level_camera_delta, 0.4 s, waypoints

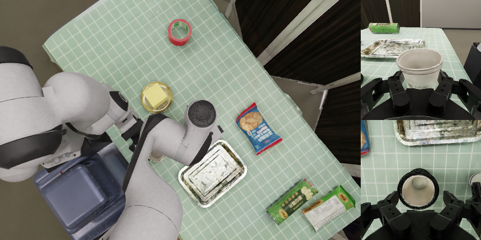R 56 915 64, 1 100 -1, -80 0 -59, 85. L -93 983 -44, 62 34 -71, -75 0 -66, 62. Camera 1036, 0 100 8, 100 0 0

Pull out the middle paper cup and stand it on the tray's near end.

R378505408500500500501 L500500500500500500499
